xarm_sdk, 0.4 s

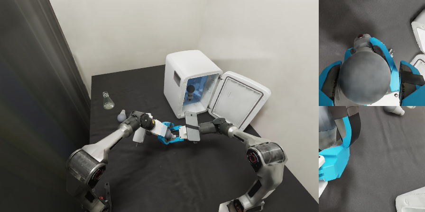R 356 -1 88, 19 81 -55, 94 1 35, 35. L 348 -7 134, 32 -44 -84, 82 -31 48, 85. Camera -130 76 869, 68 -3 -73, -2 -100 3
right.set_servo_cartesian([356.1, -1.1, 88.0, 148.0, -49.4, 116.0])
right.set_gripper_position(221)
left.set_servo_cartesian([347.6, -7.4, 133.8, 150.2, 15.1, 60.5])
left.set_gripper_position(540)

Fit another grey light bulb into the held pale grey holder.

right.set_servo_cartesian([367.8, -12.0, 77.6, 148.5, -47.9, 113.6])
right.set_gripper_position(0)
left.set_servo_cartesian([329.7, 15.4, 187.4, 149.1, 15.2, 60.3])
left.set_gripper_position(549)
